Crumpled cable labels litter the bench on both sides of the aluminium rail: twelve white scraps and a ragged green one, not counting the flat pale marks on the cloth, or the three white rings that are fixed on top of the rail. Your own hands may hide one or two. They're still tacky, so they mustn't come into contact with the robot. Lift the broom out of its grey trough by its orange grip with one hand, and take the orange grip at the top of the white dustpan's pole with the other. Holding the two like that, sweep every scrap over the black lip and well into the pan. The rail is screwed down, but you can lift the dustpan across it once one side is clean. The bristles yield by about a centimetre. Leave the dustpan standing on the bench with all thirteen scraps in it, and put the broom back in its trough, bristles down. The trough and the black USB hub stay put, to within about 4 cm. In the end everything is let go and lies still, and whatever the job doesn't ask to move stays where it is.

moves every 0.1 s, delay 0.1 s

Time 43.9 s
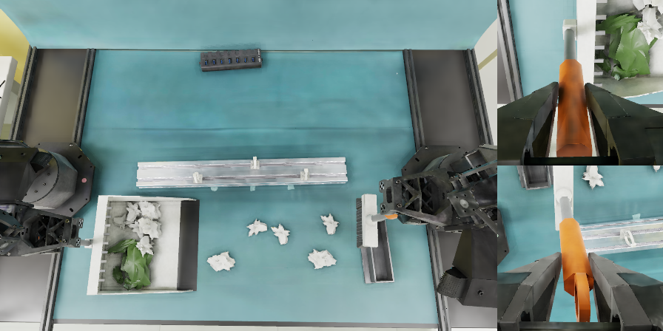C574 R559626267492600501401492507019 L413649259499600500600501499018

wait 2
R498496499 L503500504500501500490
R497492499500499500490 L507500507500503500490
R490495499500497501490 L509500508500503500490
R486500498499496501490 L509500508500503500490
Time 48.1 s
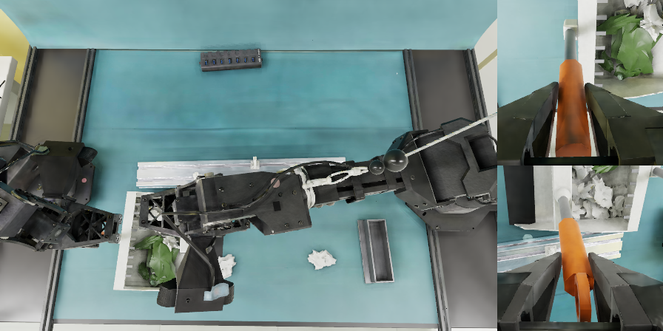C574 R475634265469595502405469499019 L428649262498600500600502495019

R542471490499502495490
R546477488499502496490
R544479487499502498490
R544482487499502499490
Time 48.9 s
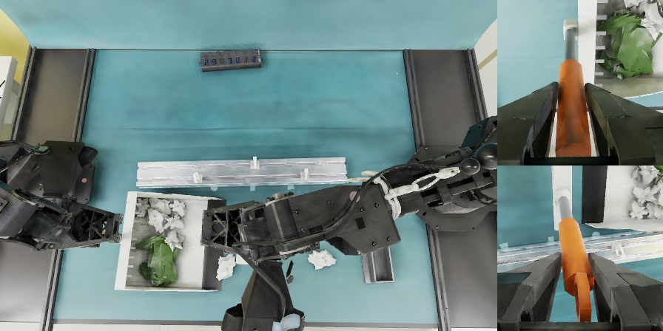C574 R502630258483599503402483505019 L428649262498600500600502495019

R543491487499502500490
R543493486
R543494486499501500490
R541494486499501499490
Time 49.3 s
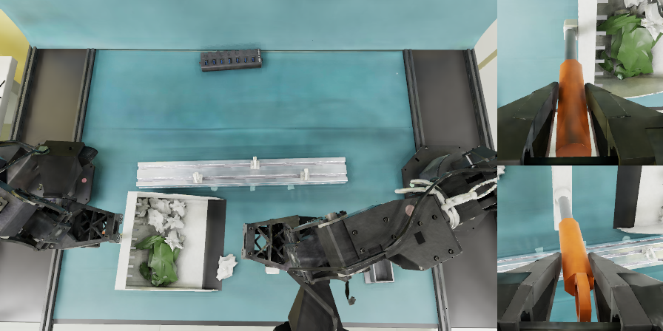C574 R516630253486599503401486507019 L428649262498600500600502495019

R530494490
R525495492
R523495494
R522495493499501501490
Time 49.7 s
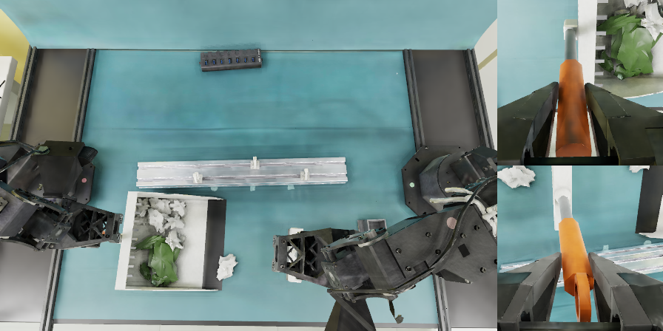C574 R524630250488599503401487507019 L428649262498600500600502495019

R520495493
R516496494
R513495495499500500490
R512496496
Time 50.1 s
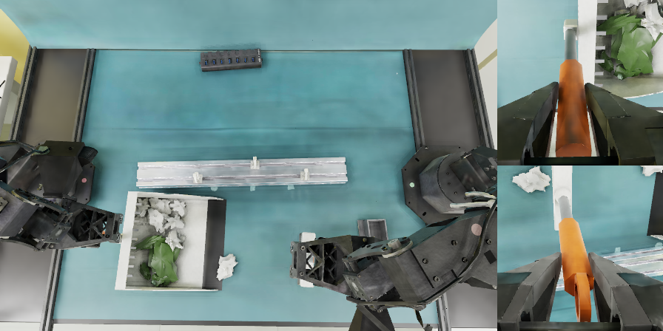C574 R529630247488599502401488508019 L428649262498600500600502495019

R513497496
R513495496
R512496496
R509495497
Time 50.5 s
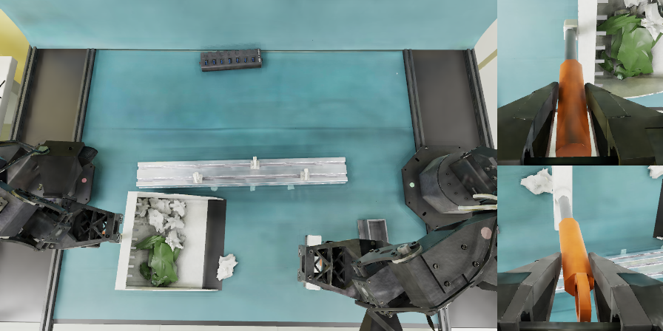C574 R532630247489599502401489508019 L428649262498600500600502495019

R506495498
R505495499
R505496499
R505495499
R504496499
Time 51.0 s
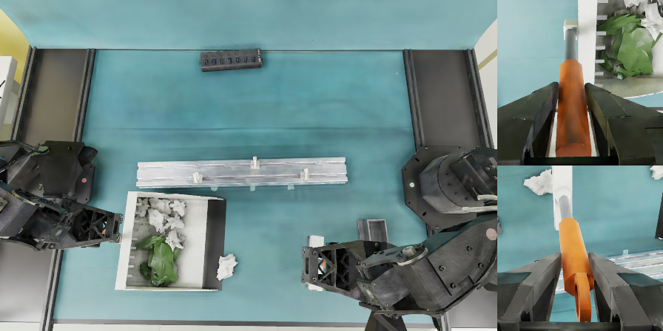C574 R533630246489599502401489508019 L428649262498600500600502495019

R503497499
R502498499
hold
hold
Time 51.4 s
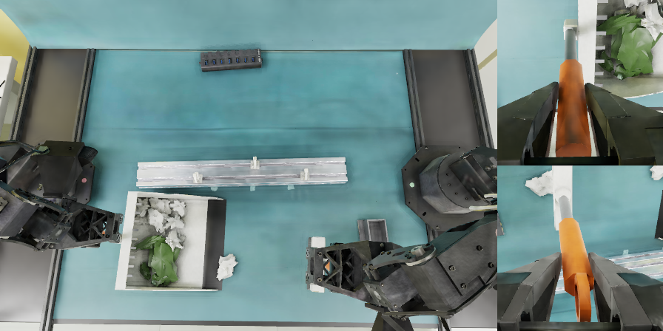C574 R533629246488599502401488508019 L428649262498600500600502495019

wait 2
R514501496500501499490
R529503491501502498490
R534502489
R536503488500500498490
R536504490
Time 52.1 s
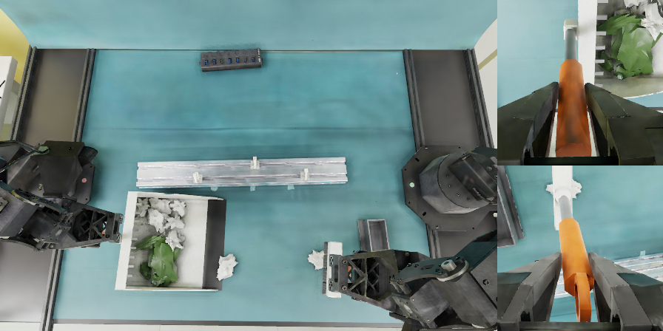C574 R544630242490599502401490510019 L428649262498600500600502495019

R534504491500501498490
R521514494
R508525497
R499525500
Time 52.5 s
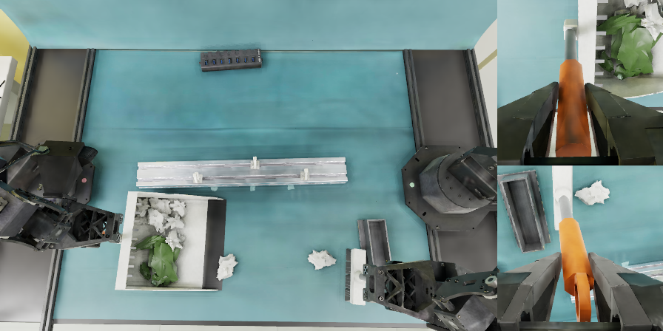C574 R553634240491600502401491511019 L428649262498600500600502495019

R495519500
R480511503
R466507505
R458503507
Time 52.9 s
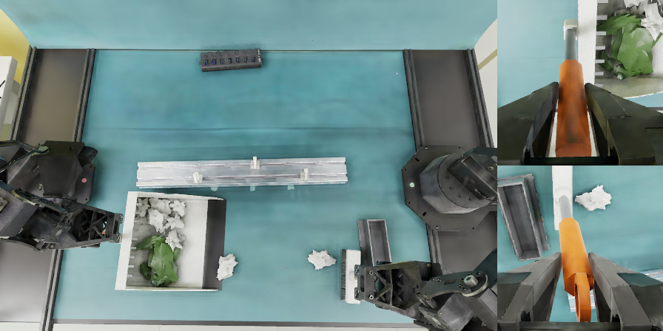C574 R549638241492600502401492510019 L428649262498600500600502495019

R455499506
R455499504
R456499504500499500490
R456500506
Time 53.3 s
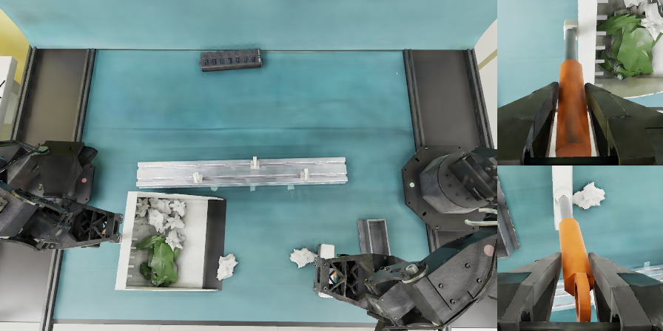C574 R535639243492600502401492510019 L428649262498600500600502495019

R454499506
R456499506
R456498506
R455499507
